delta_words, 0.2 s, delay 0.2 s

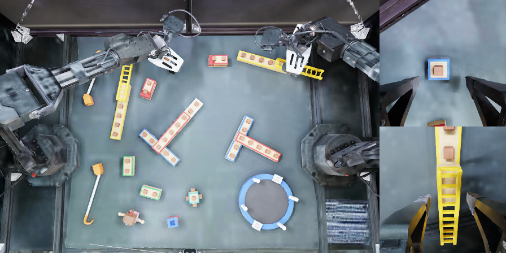R 313 796 300, 1 100 -1, 28 0 96, 44. L -86 820 315, 12 97 21, 85 0 -52, 61. Camera 853, -1 99 11, 100 1 0

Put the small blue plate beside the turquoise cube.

R tipaway 0 open 1 L down 11 away 6 tipaway 0 open 1
